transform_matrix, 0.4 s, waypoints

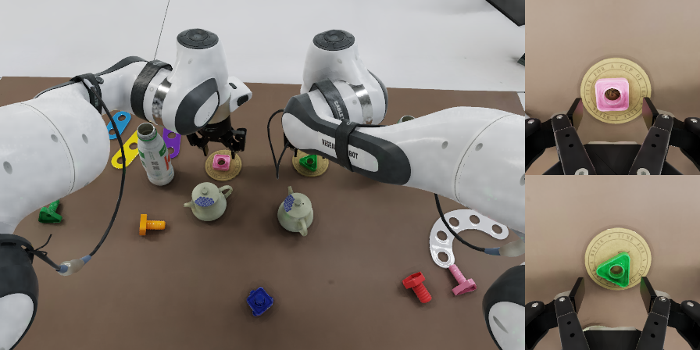R 651 -103 53, 0 0 -100, -4 -100 0, 69. L 644 125 52, 0 0 -100, -9 -100 0, 68. Camera 167 0 762, 51 2 -86, 4 -100 0
right matrix: 0.999 -0.041 0.004 0.651 -0.041 -0.999 -0.002 -0.103 0.004 0.002 -1.000 0.053; gripper: 0.069
left matrix: 0.996 -0.094 -0.002 0.644 -0.094 -0.996 0.000 0.125 -0.002 0.001 -1.000 0.052; gripper: 0.068

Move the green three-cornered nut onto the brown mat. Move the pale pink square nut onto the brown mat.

right matrix: 0.999 -0.041 0.002 0.650 -0.041 -0.999 -0.002 -0.104 0.002 0.002 -1.000 0.022; gripper: 0.068
left matrix: 0.996 -0.094 -0.003 0.641 -0.094 -0.996 -0.001 0.127 -0.003 0.001 -1.000 0.022
